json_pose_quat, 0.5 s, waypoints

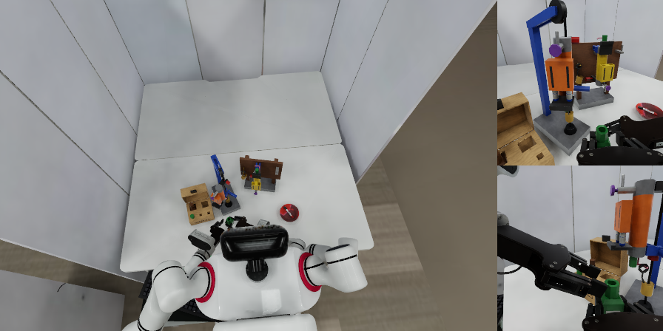R 294 91 105, 51 82 -26, 85 -53 0, 30. L 271 109 150, 76 -47 -45, -53 -85 0, 35. Camera -112 20 1326, 49 -3 -87, -10 -100 -2
{"right": {"position": [0.294, 0.091, 0.105], "rotation": [0.297, -0.694, -0.385, -0.532], "gripper": 0.030}, "left": {"position": [0.271, 0.109, 0.150], "rotation": [0.144, 0.819, -0.235, 0.503], "gripper": 0.035}}

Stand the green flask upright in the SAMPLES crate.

{"right": {"rotation": [0.296, -0.694, -0.384, -0.532], "gripper": 0.019}, "left": {"position": [0.290, 0.097, 0.140], "rotation": [0.143, 0.820, -0.236, 0.502], "gripper": 0.036}}
